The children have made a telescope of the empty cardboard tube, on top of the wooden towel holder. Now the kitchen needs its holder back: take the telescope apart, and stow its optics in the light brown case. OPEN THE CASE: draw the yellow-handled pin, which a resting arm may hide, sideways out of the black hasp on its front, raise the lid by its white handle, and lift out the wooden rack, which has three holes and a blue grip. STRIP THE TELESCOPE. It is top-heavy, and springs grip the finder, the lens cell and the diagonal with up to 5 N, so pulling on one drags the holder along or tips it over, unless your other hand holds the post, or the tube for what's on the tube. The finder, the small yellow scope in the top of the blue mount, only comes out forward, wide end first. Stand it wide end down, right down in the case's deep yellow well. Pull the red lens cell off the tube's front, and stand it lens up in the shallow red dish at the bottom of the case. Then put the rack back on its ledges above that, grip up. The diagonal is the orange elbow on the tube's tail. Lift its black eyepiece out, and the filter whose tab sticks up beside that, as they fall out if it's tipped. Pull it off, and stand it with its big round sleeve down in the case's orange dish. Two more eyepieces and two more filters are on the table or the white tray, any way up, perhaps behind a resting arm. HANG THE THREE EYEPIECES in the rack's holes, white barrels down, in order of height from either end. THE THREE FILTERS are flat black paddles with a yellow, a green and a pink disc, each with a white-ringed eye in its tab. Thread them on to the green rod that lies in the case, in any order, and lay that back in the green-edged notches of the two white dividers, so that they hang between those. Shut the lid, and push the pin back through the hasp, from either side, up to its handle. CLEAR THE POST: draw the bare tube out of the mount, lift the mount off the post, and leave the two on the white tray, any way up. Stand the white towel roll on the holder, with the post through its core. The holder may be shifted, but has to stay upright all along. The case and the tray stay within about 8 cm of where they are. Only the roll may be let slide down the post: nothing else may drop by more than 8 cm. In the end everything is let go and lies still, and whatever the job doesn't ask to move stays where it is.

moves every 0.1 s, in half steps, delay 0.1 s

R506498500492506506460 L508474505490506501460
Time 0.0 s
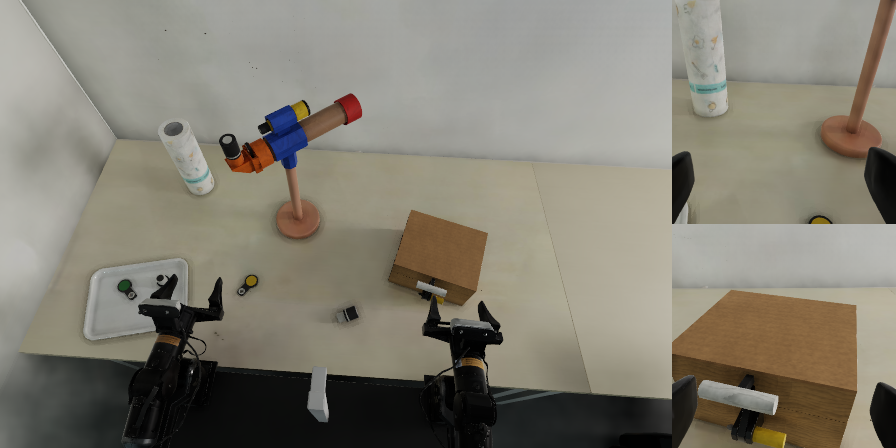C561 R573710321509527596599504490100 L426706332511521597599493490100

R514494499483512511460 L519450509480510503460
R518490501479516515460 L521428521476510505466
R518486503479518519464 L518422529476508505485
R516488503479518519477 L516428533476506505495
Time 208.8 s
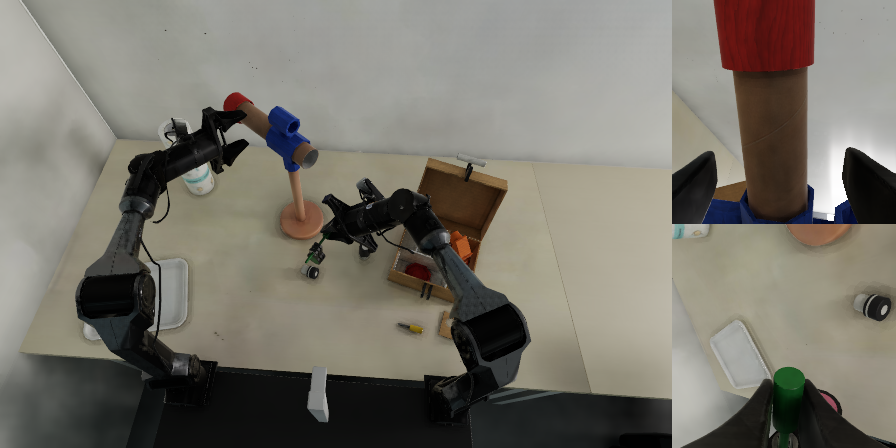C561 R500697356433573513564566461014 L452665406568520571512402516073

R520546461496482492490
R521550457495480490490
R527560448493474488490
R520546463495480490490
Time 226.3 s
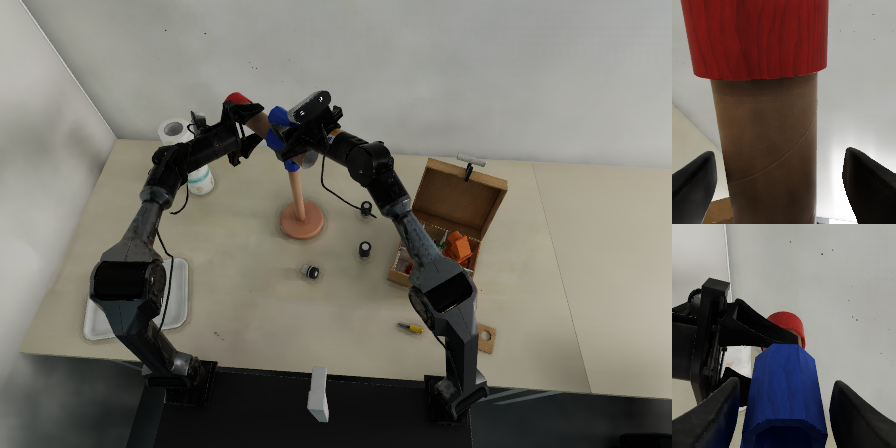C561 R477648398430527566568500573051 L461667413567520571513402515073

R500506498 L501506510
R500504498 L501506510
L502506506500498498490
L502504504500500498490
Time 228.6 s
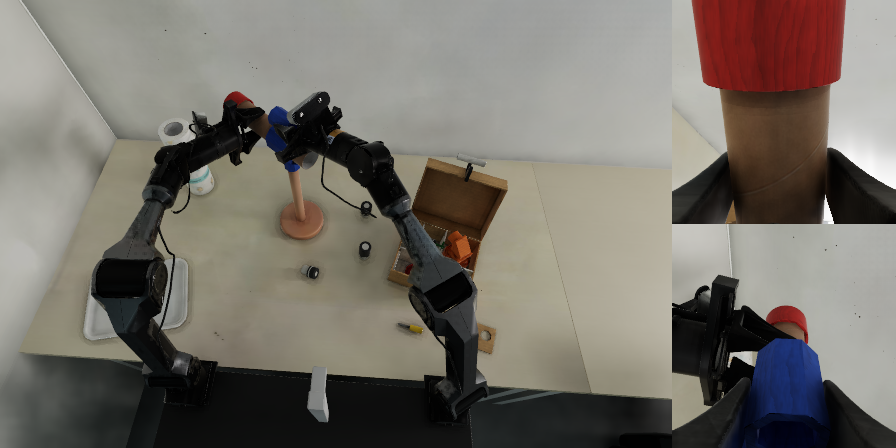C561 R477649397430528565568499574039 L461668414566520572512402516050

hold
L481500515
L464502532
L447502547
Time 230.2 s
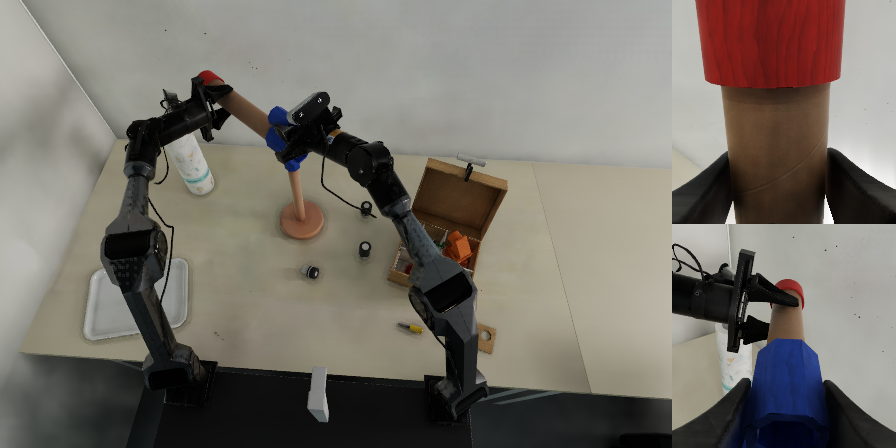C561 R477649397430528565568498574039 L440669434565519574511402515050

L490496505
L490496505
L492498502
hold
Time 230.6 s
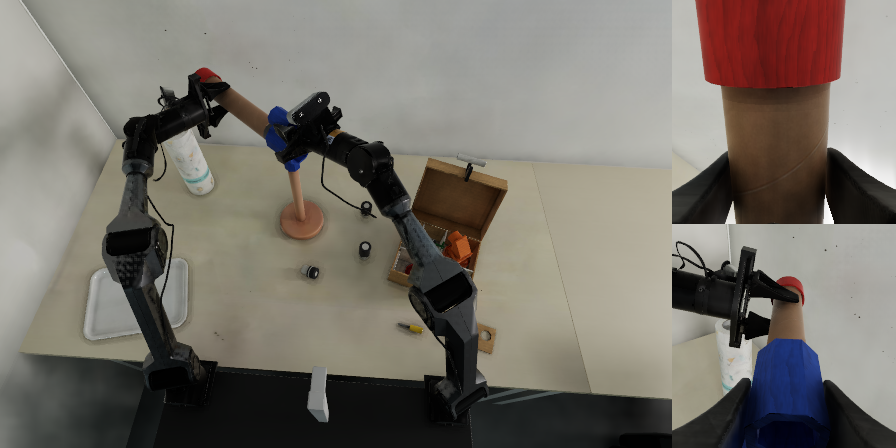C561 R477649397430528565568498574039 L438669436565519574511402515050

L502498496
L504498494
L504496494
L504496494
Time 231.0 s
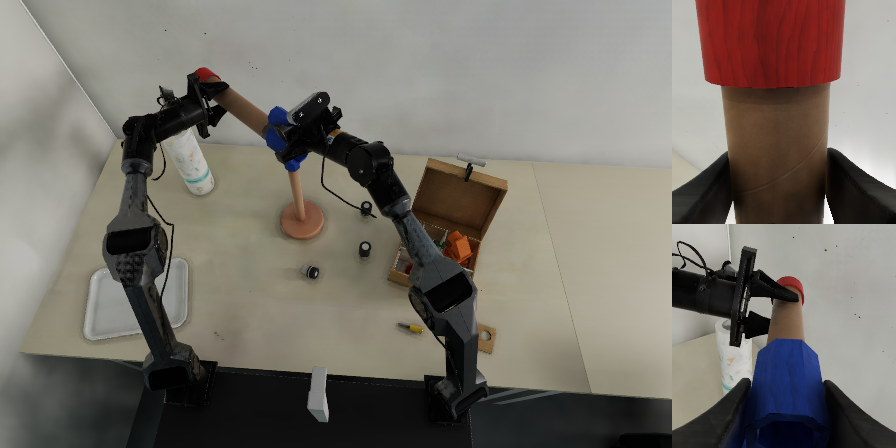C561 R477649397430528565568498574039 L437669436565519573511402515050

L502496496
hold
hold
hold
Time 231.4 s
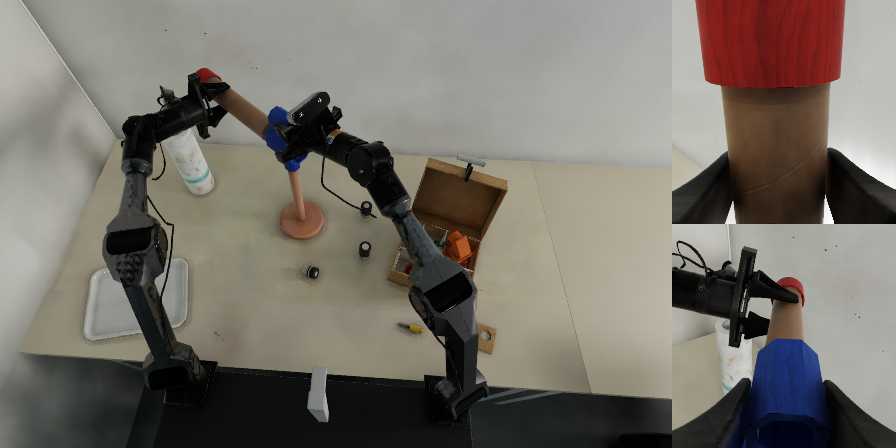C561 R477649397430528565568498574039 L438669436566520573512402516050

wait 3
R500500502500500500520 L496502498503496512490
R500500500500500500520 L494504498503490522490
R500500500500500500517 L490508495506484534490
R500496502 L486512495509480542490
R523492483498502500500 L486514493511480545490
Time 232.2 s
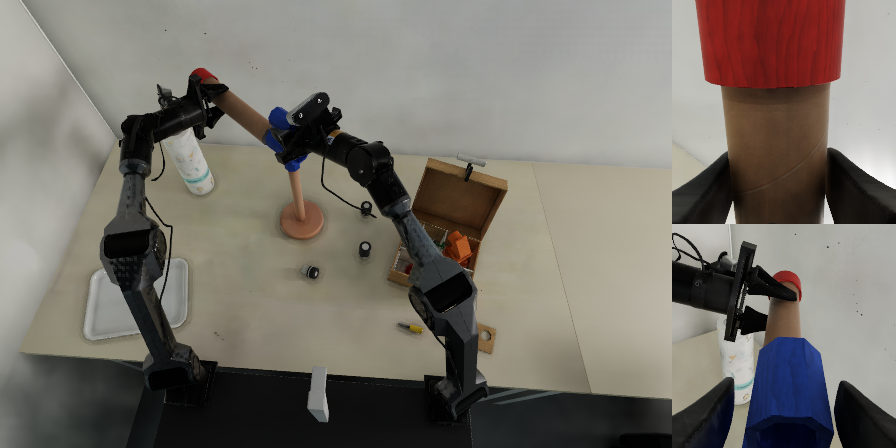C561 R477650397429529565567499574057 L436669434560526576523404515050

R544490461 L484514493513480545490
R557504446486504499523 L483516491511482543490
R559516444480508499523 L483518491509484542490
R551524453478508499511 L486518493506486536490
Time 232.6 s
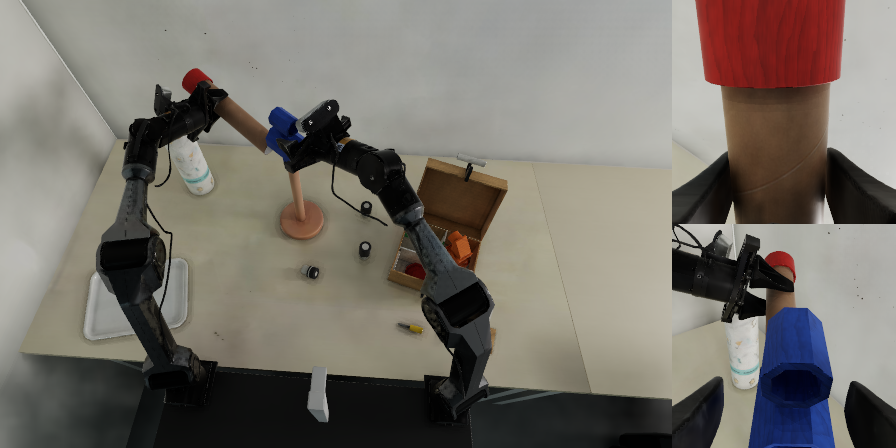C561 R483650390430533563568502574074 L434671432546535582544411513050

R549538453474510498500 L487522491506488534490
R551548451472510496500 L489526489506488534490
R549548451472512494500 L491528489506488534490
R551548449472512494500 L495534486506490536490
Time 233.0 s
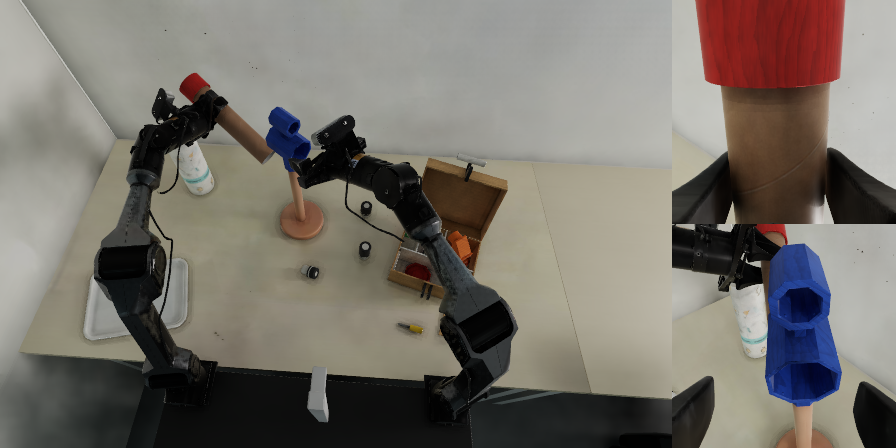C561 R490656381433544561571512570080 L433675430535541584558420514050

R553548447472514494500 L499540484506492536490
R553548447474514494500 L501542484504494536490
R555550447474514494500 L507542482506498536490
R555550447474514494500 L513540479508500536490
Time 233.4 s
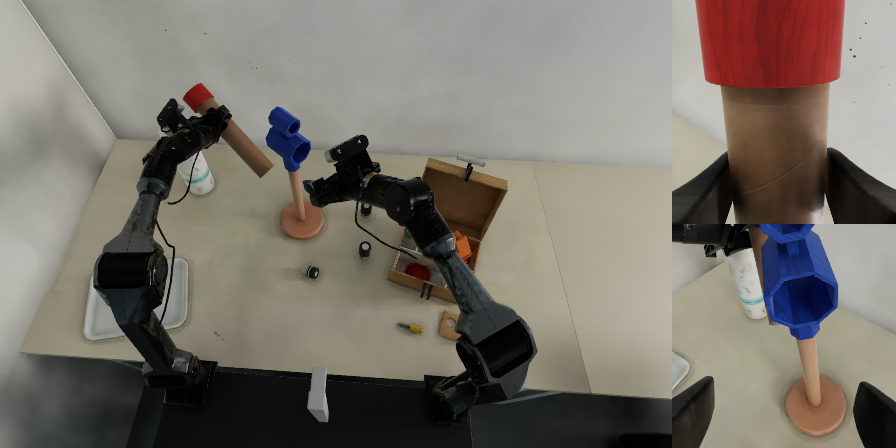C561 R498664372439555557576520562080 L433681426525546585572432515050

R553550447476514493500 L517538477510502535490
R553552447476514493500 L518536475512504535490
R555552447478516493500 L518534473512506535490
R553552447478516493500 L518530471512506535490
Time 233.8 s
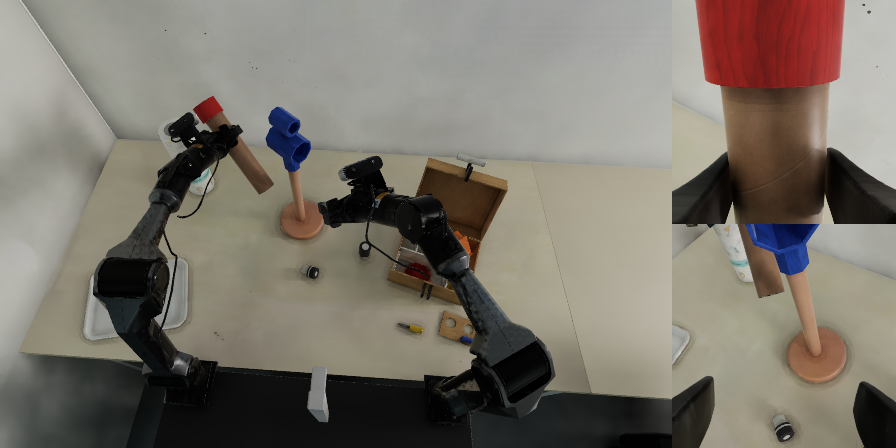C561 R506672362444565552580526554080 L436689421519547586584446511050

R553552447478516493500 L520528469512506533490
R555552445478516493500 L518526467514506533490
R553550447480516493500 L516526467514508535490
R549548451482514493500 L517530459514510539490
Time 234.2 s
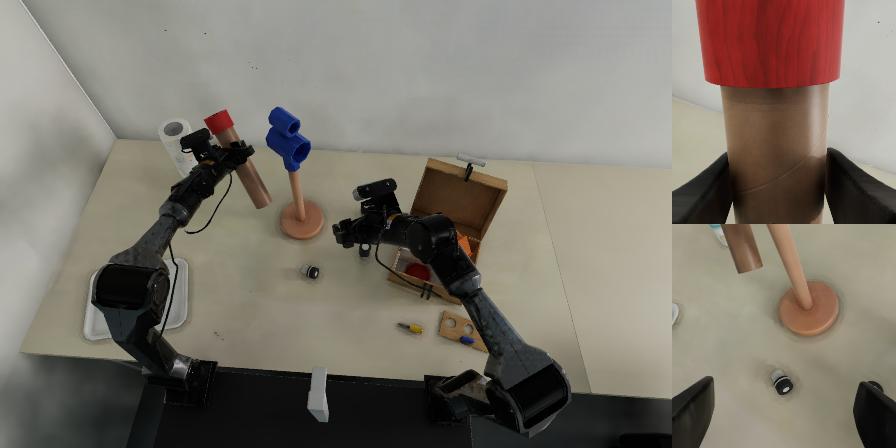C561 R514680352451573547585529544080 L440694415515547587592461505050

R545544455484514493500 L519532451517512543490
R530530472490510495500 L519534445517514547490
R519516489494506496500 L519532443517516549490
R510506497 L518526439519516549490
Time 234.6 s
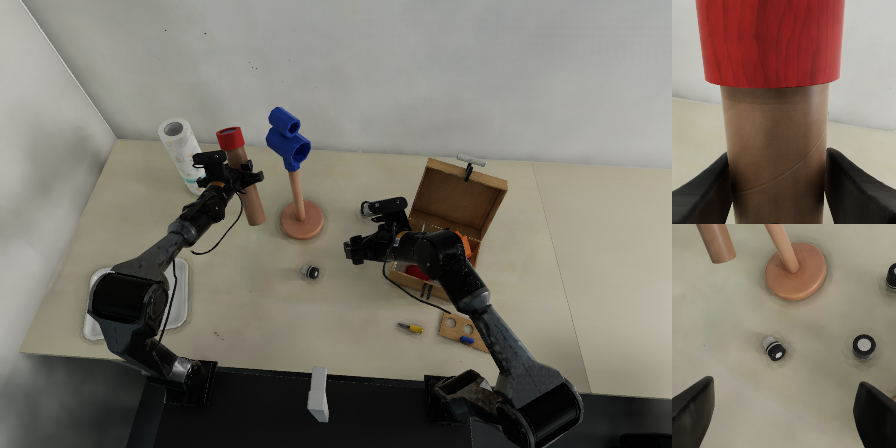C561 R519685346455578544588531536080 L443701406512545588598482496050

R508504500 L520522437521518547490
R508502502 L526516436523522543490
R506502502 L532514434524526539490
R506502500 L544506433526530532490
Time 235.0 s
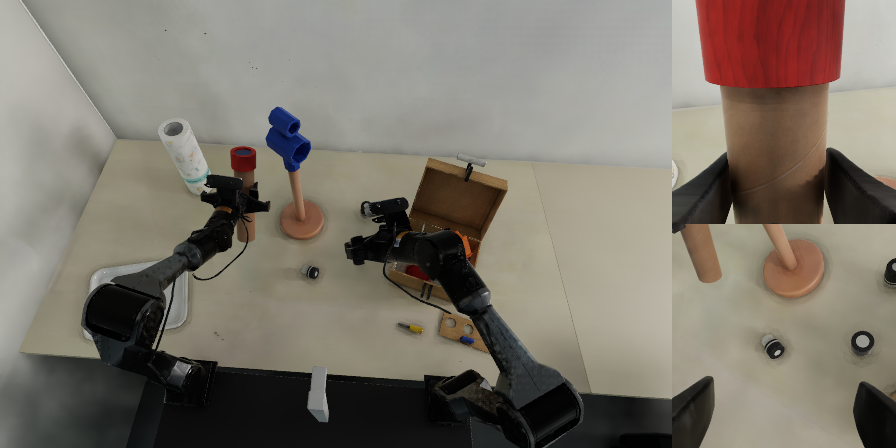C561 R520686345456578543589531535080 L446706395512541590598508483050

R504502500 L554502433526534526490
L543496453521526517490
L549496455519528509490
L557496450516532503490
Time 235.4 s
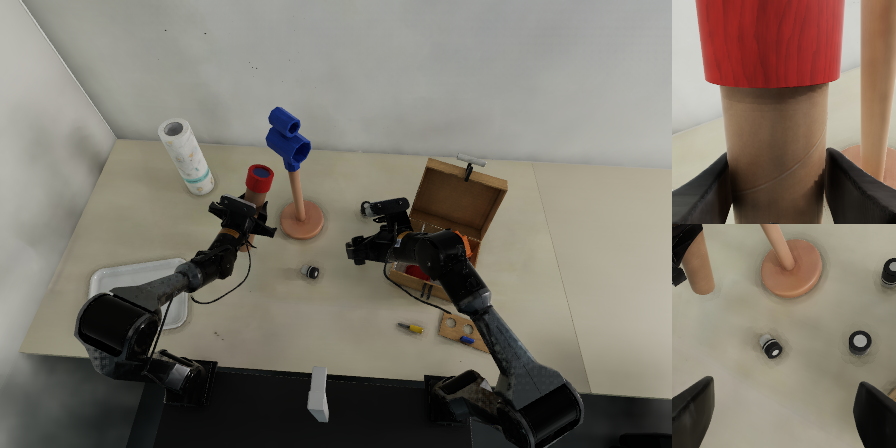C561 R520686345456579544589530535080 L453708385522534591592524468050

L555496455514530501490
L563498452514534501490
L569498448514536501490
L563498452512532499490
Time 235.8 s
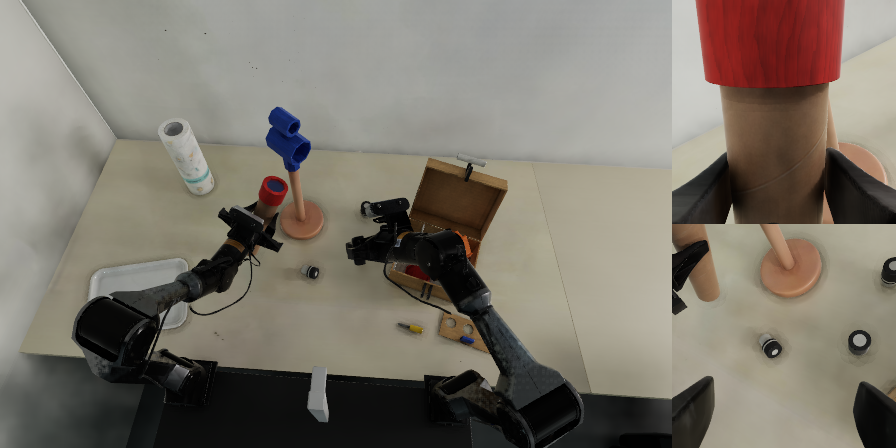C561 R520686345456579544589530535080 L462708378537530588585529455050

L569498452512534499490
L575496453512536499490
L568498458510532499490
L576504463512532503490
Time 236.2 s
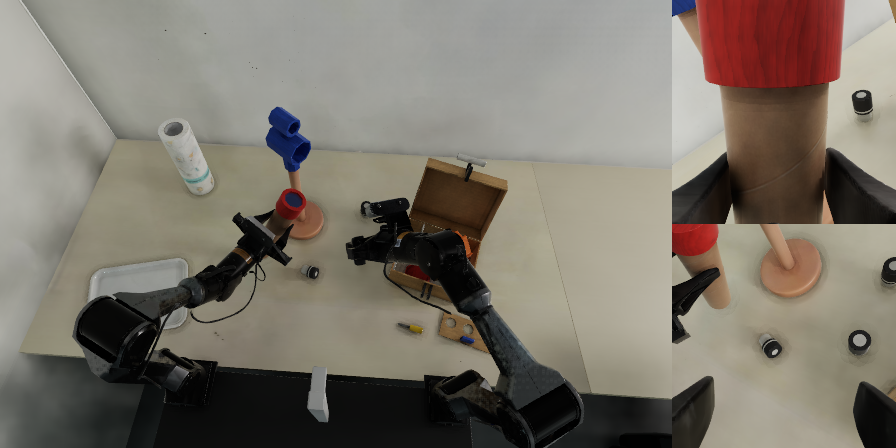C561 R520686345456579544589530535080 L472707371552526581574533442050

L584508469514532505490
L577506475514530505490
L579500477518530507490
L585498475520532507490
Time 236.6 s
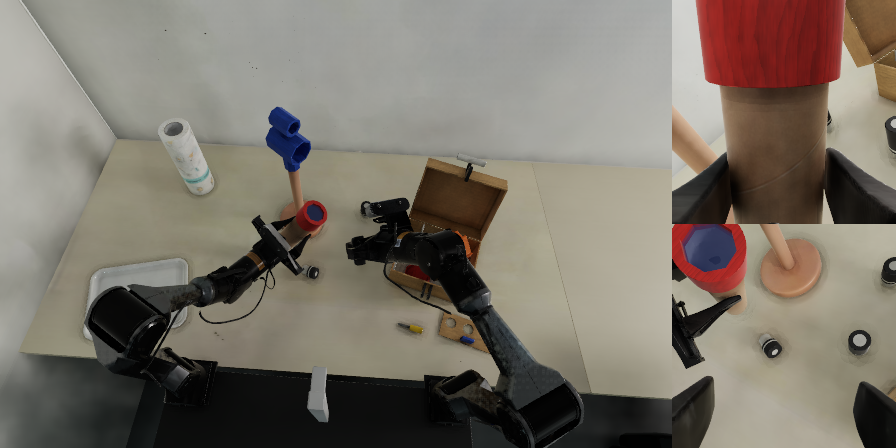C561 R520686345456579544589530535080 L484709367563524573563540433050

L581500475518530505490
L576500473518528503490
L568502472516526503490
L562500472516522501490
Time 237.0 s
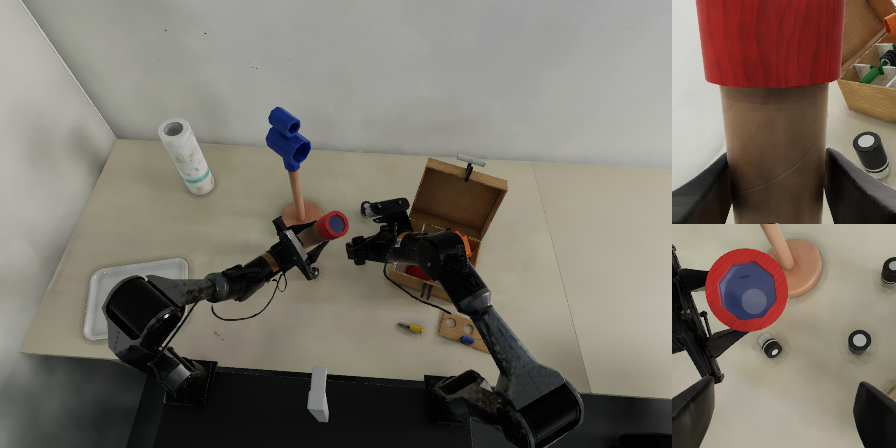C561 R520686345456579544589530535080 L495710364573522565550549428050

L553500475514520501490
L541500479512516499490
L535500482510514497490
L531500482508512498490
